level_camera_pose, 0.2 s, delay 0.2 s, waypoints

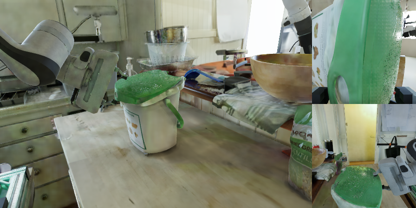R -128 172 613, 88 46 12, 43 -88 19, 77. Camera 383, -1 35 94, 100 4 0
R468543403588546512543412519077

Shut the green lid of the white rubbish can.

R463542402586549513546414521078
